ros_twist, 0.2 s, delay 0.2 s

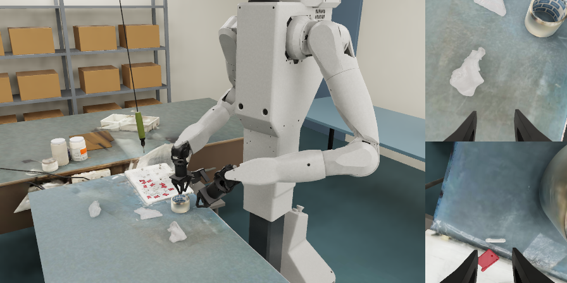R 195 -364 38, -4 0 -100, 99 15 -4, 31. L 360 -59 160, 6 -66 -75, -100 -9 -1, 34. Base. Head -55 55. Camera 1243 872 882, -67 -66 -34, -70 71 0

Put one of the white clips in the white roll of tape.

right_twist: {linear: {x: 0.005, y: 0.001, z: 0.001}, angular: {x: 0.00, y: 0.00, z: 0.00}}
right_gripper: {position: 0.033}
left_twist: {linear: {x: 0.000, y: 0.000, z: 0.000}, angular: {x: 0.00, y: 0.00, z: 0.00}}
left_gripper: {position: 0.034}
cmd_vel: {linear: {x: 0.000, y: 0.000}, angular: {z: 0.00}}
head: {pan: 0.00, tilt: 0.00}
